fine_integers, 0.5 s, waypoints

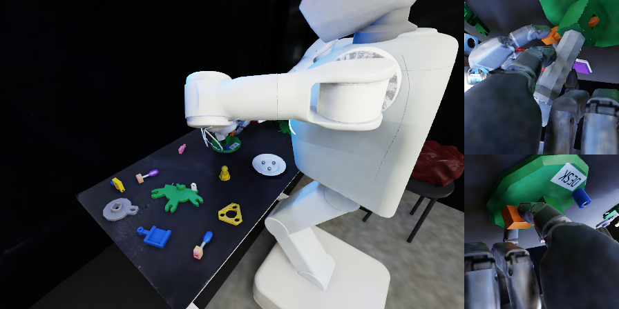R 510 -53 38, 7 39 -92, -100 9 -4, 9, tips -42 -85 197, -42 -104 197, -26 -76 100, -5 -78 93, 13 -85 83. L 509 3 92, 2 -50 -86, 100 3 1, 22, tips -41 81 195, -42 112 196, -25 77 99, -4 79 94, 15 84 84. Camera -80 660 622, 51 -60 -62, -77 -64 0
51025,-5266,3790,-18984,20550,3400,946,-4187,-8543,19662,-4170,-10366,19750,-2565,-7551,10014,-465,-7779,9343,1343,-8464,8328,50907,311,9240,18957,19395,-5027,2191,-4132,8071,19466,-4236,11169,19589,-2464,7665,9932,-438,7869,9429,1486,8409,8406

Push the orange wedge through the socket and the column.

50973,-4267,3790,-18977,20550,3415,0,-4218,-8471,19700,-4165,-10352,19743,-2567,-7554,10010,-465,-7779,9343,1341,-8467,8325,50857,296,9250,18908,19508,-5104,1283,-4162,8014,19491,-4238,11171,19590,-2464,7665,9933,-438,7870,9428,1485,8410,8405
